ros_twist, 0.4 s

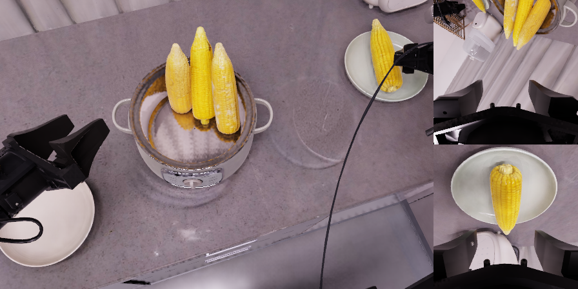R 438 -554 142, 59 -13 -80, 23 97 1, 68. L 379 80 340, 60 -75 -29, 55 65 -53, 72. Camera 146 -22 770, 34 -12 -93, -31 -95 1

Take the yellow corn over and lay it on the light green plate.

finished: true
